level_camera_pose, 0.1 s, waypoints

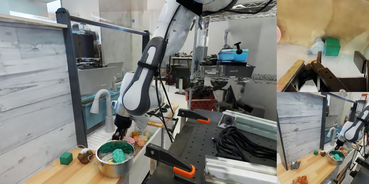R -95 414 601, -24 97 -2, -20 -7 -98, 59. Camera 382, 0 25 97, 100 0 0
R476604400476597498480493402059

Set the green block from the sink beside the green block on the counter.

R477603400476597498480493402058
